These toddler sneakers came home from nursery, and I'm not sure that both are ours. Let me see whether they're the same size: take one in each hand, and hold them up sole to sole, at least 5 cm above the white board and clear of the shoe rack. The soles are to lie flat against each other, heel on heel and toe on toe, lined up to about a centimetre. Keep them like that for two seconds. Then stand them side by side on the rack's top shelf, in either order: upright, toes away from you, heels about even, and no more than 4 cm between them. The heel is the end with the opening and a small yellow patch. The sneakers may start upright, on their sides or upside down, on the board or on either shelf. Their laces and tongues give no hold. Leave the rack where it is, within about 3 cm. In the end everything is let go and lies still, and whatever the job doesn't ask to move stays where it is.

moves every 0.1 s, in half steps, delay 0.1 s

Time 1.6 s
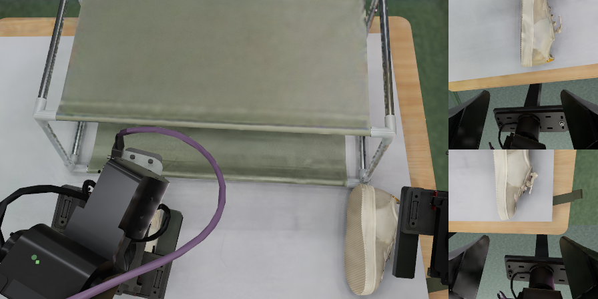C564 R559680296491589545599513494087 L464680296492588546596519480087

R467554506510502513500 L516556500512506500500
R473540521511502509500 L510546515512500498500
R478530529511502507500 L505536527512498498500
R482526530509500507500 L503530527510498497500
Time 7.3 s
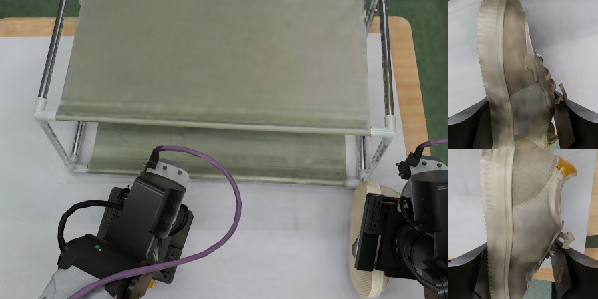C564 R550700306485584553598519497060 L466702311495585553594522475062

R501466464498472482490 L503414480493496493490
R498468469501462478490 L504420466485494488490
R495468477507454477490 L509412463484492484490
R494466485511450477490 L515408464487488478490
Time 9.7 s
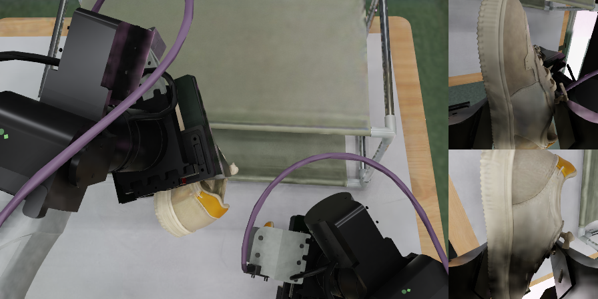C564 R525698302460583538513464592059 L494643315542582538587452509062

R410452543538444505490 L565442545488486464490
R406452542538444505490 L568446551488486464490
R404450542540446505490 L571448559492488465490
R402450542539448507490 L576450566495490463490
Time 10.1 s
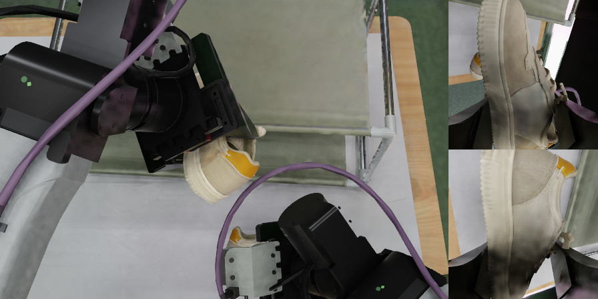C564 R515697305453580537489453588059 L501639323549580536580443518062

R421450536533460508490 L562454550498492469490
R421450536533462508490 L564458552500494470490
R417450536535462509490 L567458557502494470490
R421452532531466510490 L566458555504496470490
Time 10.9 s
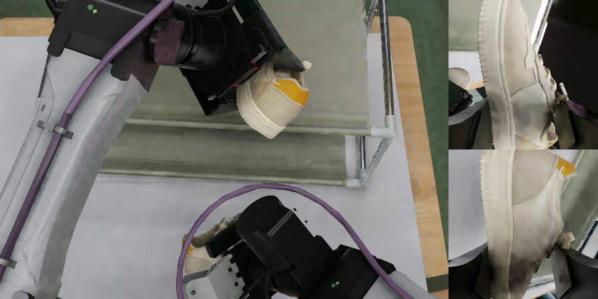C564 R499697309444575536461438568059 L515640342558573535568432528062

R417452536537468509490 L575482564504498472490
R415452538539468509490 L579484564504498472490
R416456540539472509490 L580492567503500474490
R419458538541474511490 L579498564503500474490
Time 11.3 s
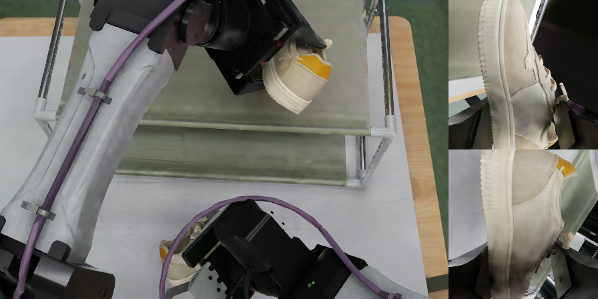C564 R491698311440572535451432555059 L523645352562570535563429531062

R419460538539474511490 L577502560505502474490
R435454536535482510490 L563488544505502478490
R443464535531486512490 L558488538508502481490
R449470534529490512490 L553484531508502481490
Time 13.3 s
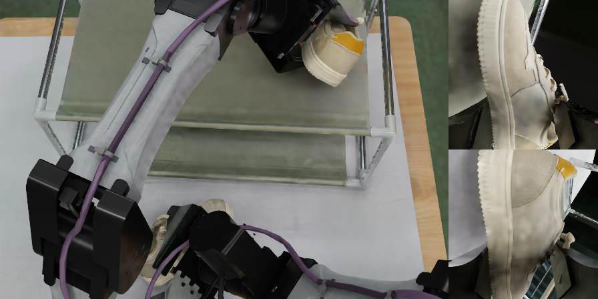C564 R479704316432562540448421533059 L534655366567564537557423529062

R494498503 L524498499497502492490
R494498503 L522498499497502494490
R494498503 L522498499497502494490
R494498503 L522498499497502494490
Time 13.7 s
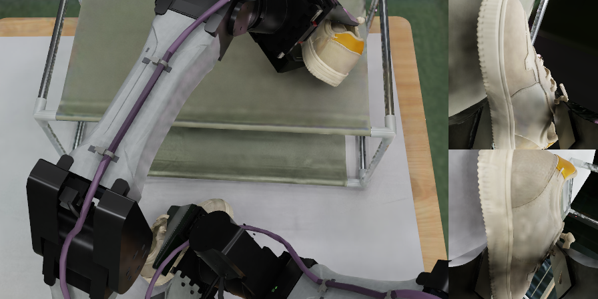C564 R479704316432562540448421532059 L535655366567564537557423529062

R496498503 L522498499497502494490
R496498503 L522498499497502494490
R498498502 L522498499499502494490
L518496498
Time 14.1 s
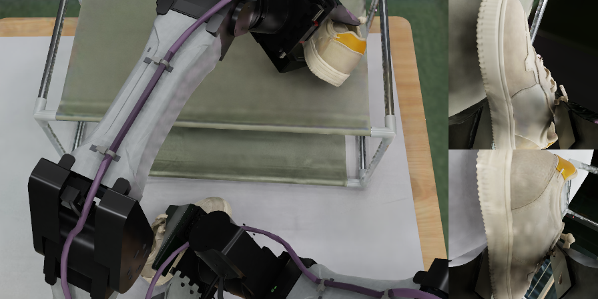C564 R479704317432561541447421531059 L536655366568563537556422529062

L510496499
L506496499
L504496499
L504496499
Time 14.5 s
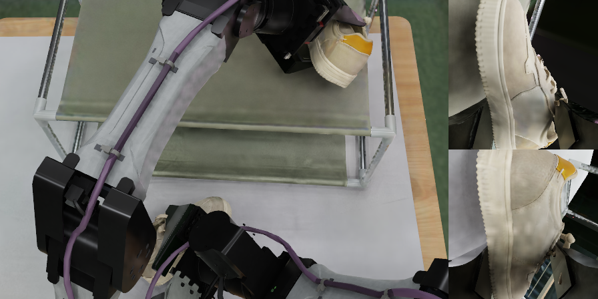C564 R479704317432561541447421530059 L537655366569563537555422529062

L504496499
L504496499
L504496499
L504496499
L502496500
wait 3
R498498500500500500514 L500496500500500498514
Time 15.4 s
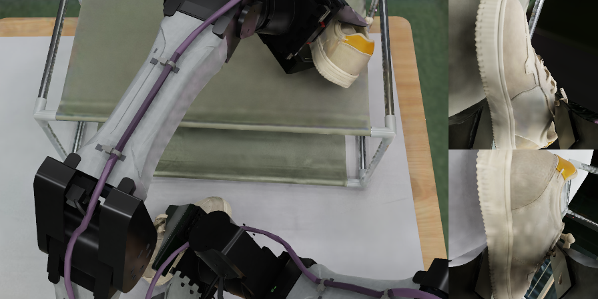C564 R479704317432561541447421530059 L537655366569562536555422529062

R498498500500500500506 L500496500500500498506
R498498500500500500505
hold
hold
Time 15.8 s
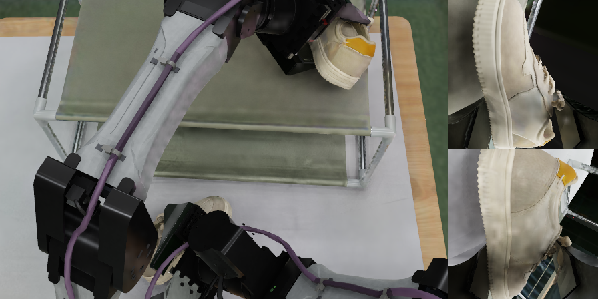C564 R479704317432561541447421531065 L538655366570562536554421529068

hold
hold
R504492499500500500505 L492494499500500502505
R509488495500500500505 L488490497500500502505
R515482492502500502512 L481486492500500502512
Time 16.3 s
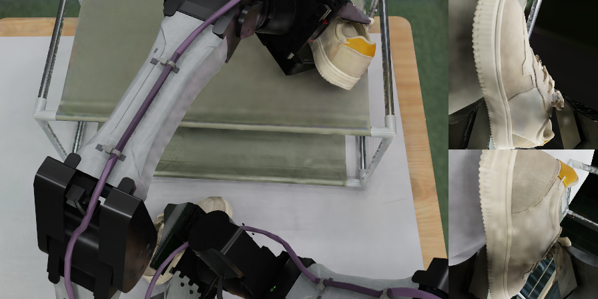C564 R479704317433562540446422531070 L538655366570562536554421529072

R520476488502500502509 L475482487500500500509
R531476482501500504514 L466482480500502502512
R541484477502500502509 L455482474500500502507
R550498470500500500506 L443466471
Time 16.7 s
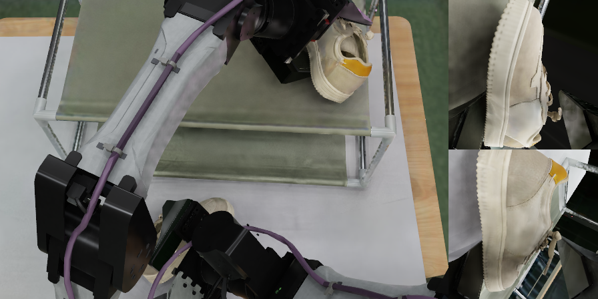C564 R481701315432560541448420530087 L536659364569564533555423533086

R550500468 L438454466510500499500
R552500468 L444448469512502498500
R554498469 L451450474514504498500
R563486466 L451448474514504498500
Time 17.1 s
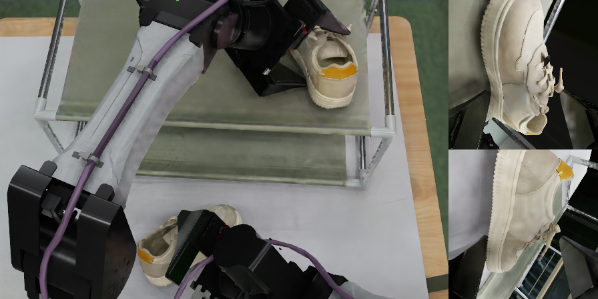C564 R487700310431560540448420530087 L529657361569564534554424535086

R569474464 L447450469512504500500
R570456471496506501500 L433442459510506501500
R567454478492512501500 L423432454510506501500
R559480481488512497500 L432444451508506503500
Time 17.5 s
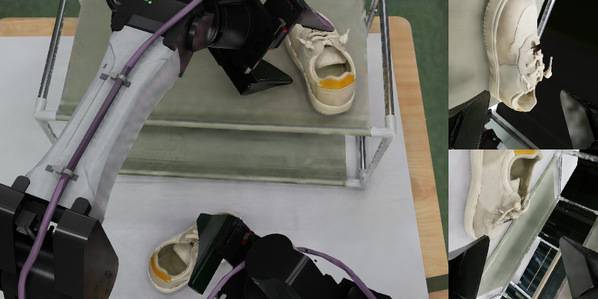C564 R494690308429555544452416527087 L522651359571561536553421531086

R555484495480522499500 L431464437505510507500
R551470511475532507500 L433484427503516510500
R541468513479530509500 L446496435501516510500
R538454519480534514500 L444498434505516511500
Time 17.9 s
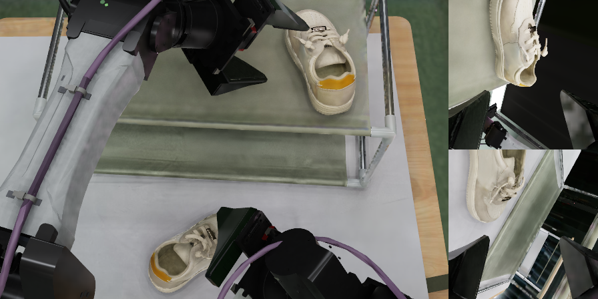C564 R500684308431556546458418538087 L514647354571560536554420526086

R542458519476540515500 L444500430509520511500
R547450526474546517500 L439500424512522514500
R549440528473550521500 L435496425516522514500
R551444527473552521500 L439498424518524514500
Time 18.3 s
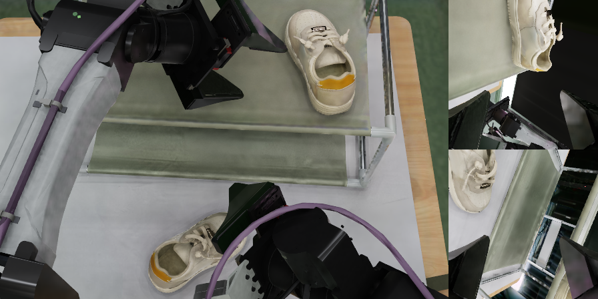C564 R503675312434555551472419551087 L507648348571561534559421518086

R554452523473554521500 L441502422518524514500
R554458521471554521500 L445506424520524517500
R556460519471554521500 L447508427522524517500
R556460521473556521500 L451510429524526519500
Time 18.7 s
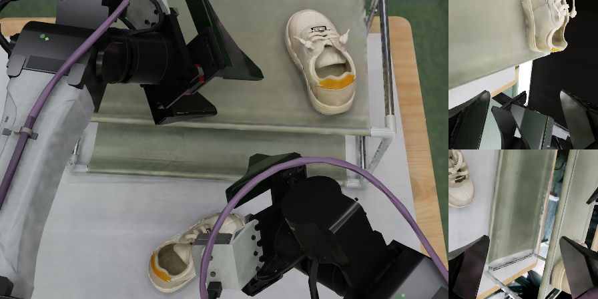C564 R507665317440554559494424564087 L500650341571562534565424504086

R554466519471556521500 L451512429524526519500
R550474516471556521500 L453514429524526519500
R550478516471556521500 L453516429524524521500
R550480516471556521500 L454516432524524521500
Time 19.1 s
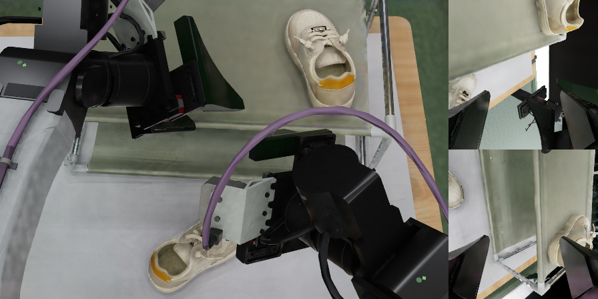C564 R512657320448554566518432571087 L494652335570562535570429487086

R550480516471556521500 L456516432523524523500
R548480516473556521500 L456520434523524525500
R547482512473556521500 L456524436523524527500
R545486512473556521500 L454530436523524529500
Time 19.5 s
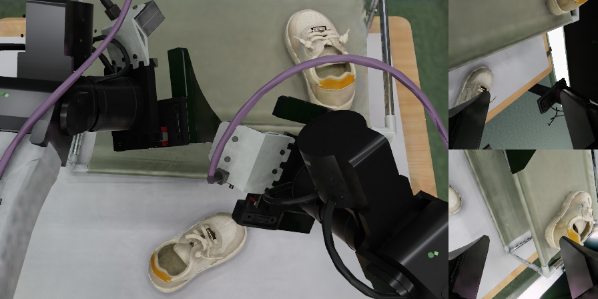C564 R516651324457557570541443571087 L490654328569563536573438470086

R545486512473556521500 L453534438522522531500
R545488512475558521500 L453536440522522533500
R543488511475558519500 L453538442522522533500
R543490511475558519500 L453540442520522535500
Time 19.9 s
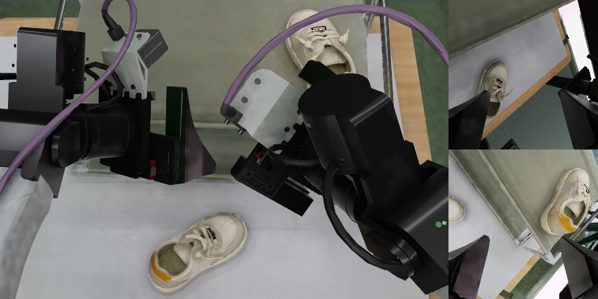C564 R519646326467560573563457564087 L486658322566565537574451455086

R541490513475558519500 L453544442518524537500
R541494513477558519500 L455546442518524537500
R539498511477558519500 L457548442515524538500
R539500513477560519500 L457552438513526538500
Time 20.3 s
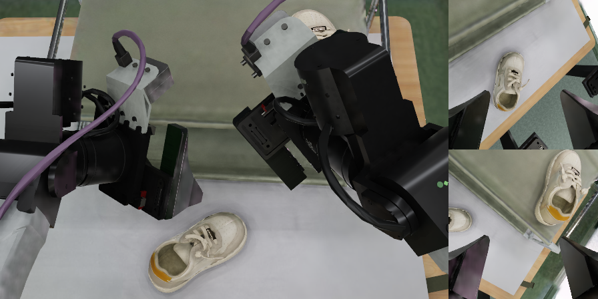C564 R521642330477564574581470551087 L482664317562569538574466442086

R536502515478560517500 L459552440513526540500
R534504516478560517500 L461558439511528540500
R534508516480560518500 L464562437509528541500
R534514518480562516500 L463566439507528541500
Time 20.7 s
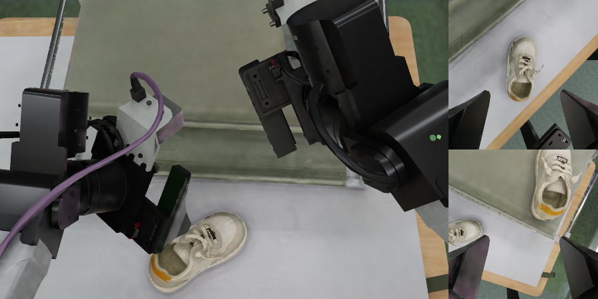C564 R523639334487568572593484532087 L479672311556574537570481431086

R531518522480562516500 L465570441507530541500
R528526530480560514500 L468578448505528541500
R528534534480558514500 L472582454505528541500
R527532522483548508500 L475562471506520533500
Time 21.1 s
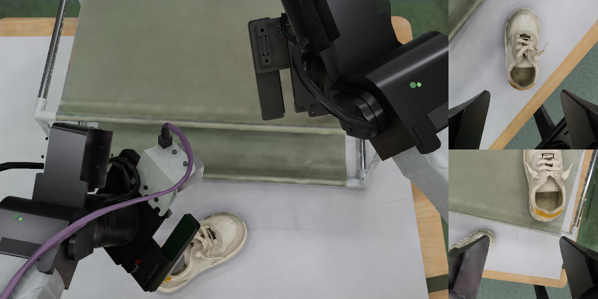C564 R523641340497573568599496509087 L478684303549583529562491422086

R528538520488536502500 L483550490507514525500
R526540517492528499500 L489542505508508517500
R527540524494522497500 L495544505506506515500
R525542525494520497500 L496544503504504515500
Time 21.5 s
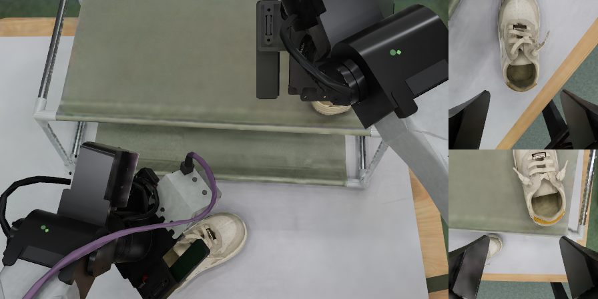C564 R524644343502576565600499498087 L478691302545585528557496418086

R521540523494516497500 L492534503502502512500
R517538522497514496500 L490526503503500510500
R516536520499510496500 L488520500501498510500
R516536520499510496500 L488522497499498510500
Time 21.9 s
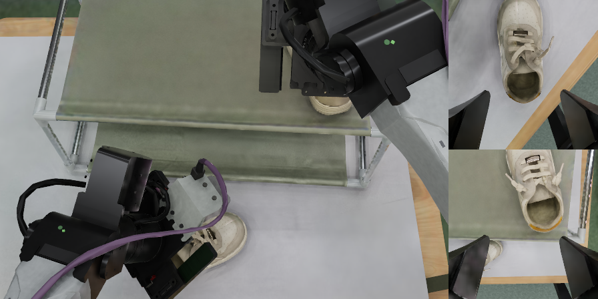C564 R525647346503577564600500495087 L480695304544585529556499417086

R518538520499510496500 L489522495497498510500
R516534520499508496500 L489522493497496510500
R516536520499508496500 L489522493497496510500
R514532518497508496500 L487518492497496510500
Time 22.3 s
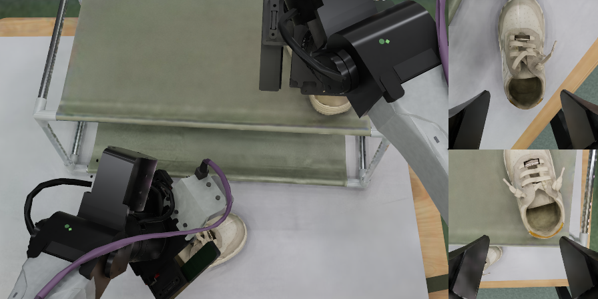C564 R525649348504577564600500494087 L481697305545585529555500417086

R514530514497506496500 L483516490497496510500
R513526510497506496500 L483514490497496510500
R513520508499506496500 L481512488495498509500
R513520506499506496500 L481512488495498509500
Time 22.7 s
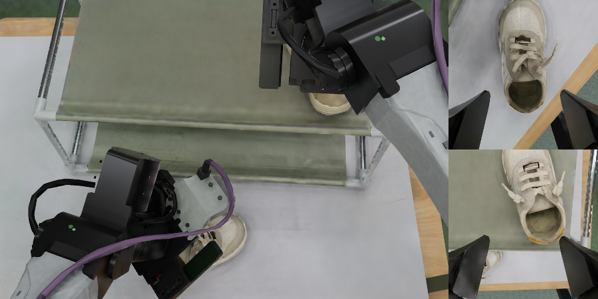C564 R526650349505577564600500493087 L481697305544585529556500417086

R514520504497506496500 L481512488495498509500
R514522504497506496500 L484510486497498510500
R514522504497506496500 L484510486497498510500
R514522504497506496500 L481510488497498510500
R514522504497506496500 L481510488497498510500
R514522502497506496500 L481510488497498510500
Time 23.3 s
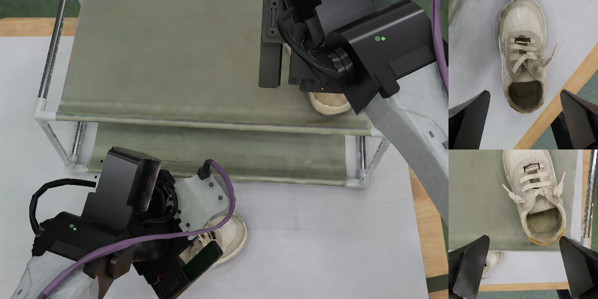C564 R526651349505577564600500493087 L481697305544585529555500417086

R514518502497506496500 L481510488497498510500
R510510503 L481510488497498510500
R508506503 L482510486495498509500
R508506503 L484508486495498507500
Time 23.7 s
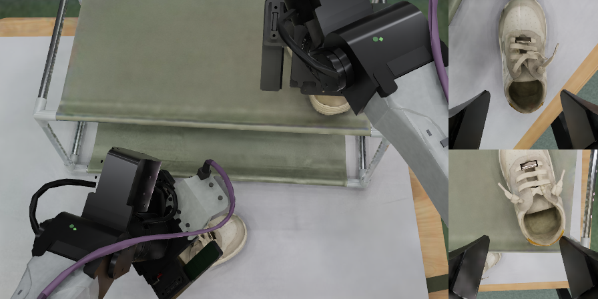C564 R526652349505578563600499493087 L480698305543585529556500417086

R508506503 L485506488495498505500
R508506503 L488506486495498505500
R508506503 L490506487495500505500
R508506503 L490506487495500505500
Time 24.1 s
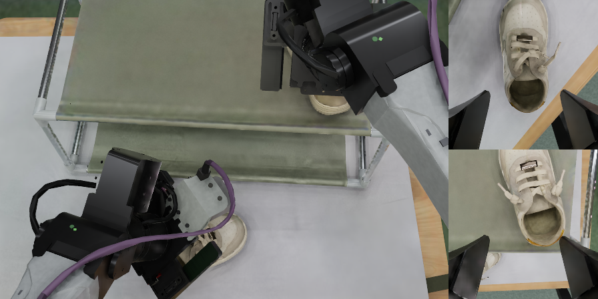C564 R526652349506577563600499492087 L480698305543585530556501417086

R508504503 L490504487495500505500
R506504503 L490504487495500505500
R506504501 L490504487495500505500
R504504501 L490504487495500505500
R504502501 L490504487495500505500
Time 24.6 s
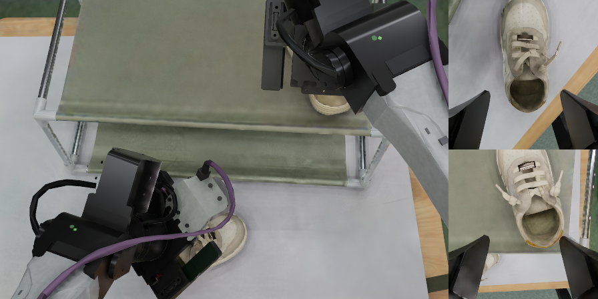C564 R527653349507578563600498492087 L480698305542586530556501417086

R504502501 L490504487496500503500
R504502501 L492504487
R504502501 L492504487496500503500
R504502501 L494504485496500503500
R504502501 L492504485496500503500
R504502501 L492504487
R504502501 L492504487
L492504487
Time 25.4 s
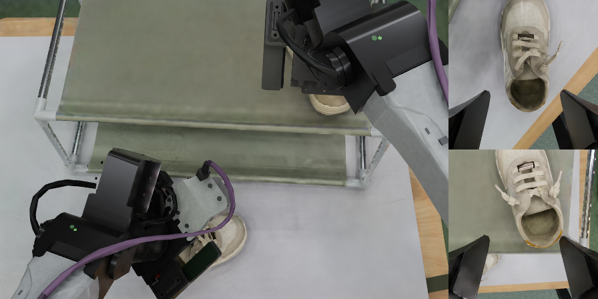C564 R527653349507577563600498491087 L480698305542586530556501417086

L492504487
L492504487
L494502487
L492502487
L494502487
L493502489
L493502489
R506502501500490500500 L493500489
R510502501500480500500 L495500489
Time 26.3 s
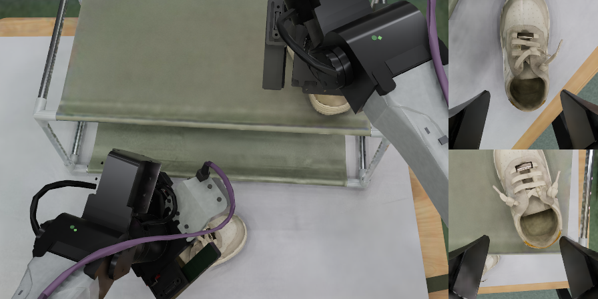C564 R528653349508578563600497490087 L480698305542586530556501417086

R514500500502470500500 L495500489
R508484499505462505500 L493500489
R502470496509458507500 L493500489
R501456496513456510500 L493500489
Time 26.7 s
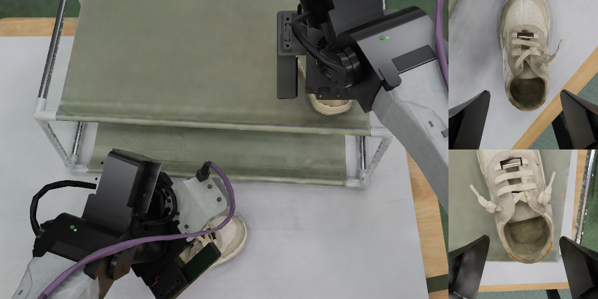C564 R532659350504581559600495500087 L480699305541586529556501417086

R494464503513460510500 L501512494
R489478511511466507500 L508522499496496503500
R481494522511470507500 L515540508498494504500
R480506528509472507500 L526550521500492502500
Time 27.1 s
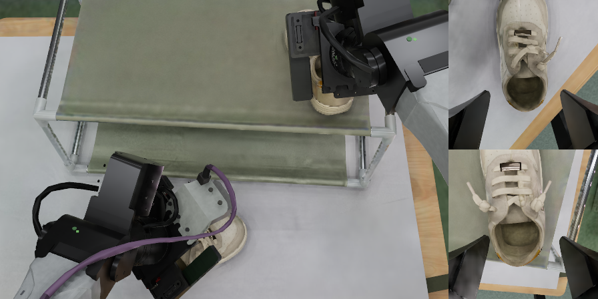C564 R534659352496580560599496512087 L480701303540588527556500417086

R480514534509478507500 L528554530502492500500
R477520539507484505500 L529548538506494499500
R473524537505486505500 L529536540508494497500
R476522531505488505500 L525530538511496495500
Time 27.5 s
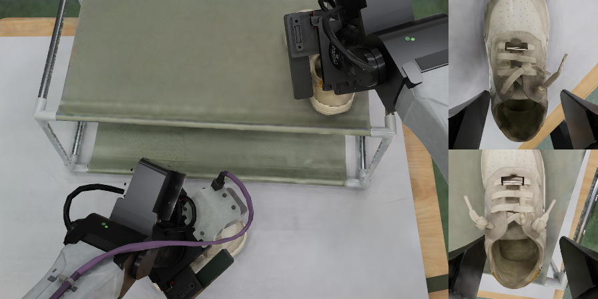C564 R533664357493579561599497516087 L483710305537589525557499418086

R479510522505488505500 L520518531511496495500
R482498516505490505500 L515512526508496497500
R482494512505490505500 L513504522506498497500
R485494508503490504500 L510504517
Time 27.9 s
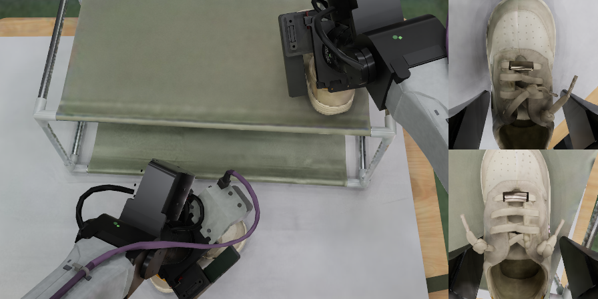C564 R533666359492578562599497517087 L485713307538588527558500419086

R485494506503490504460 L508502513504498499460
R485494504503490504460 L508500513504498499460
R485494504503490504460 L507502511502498498460
R488494502501490504460 L507502511502498498460
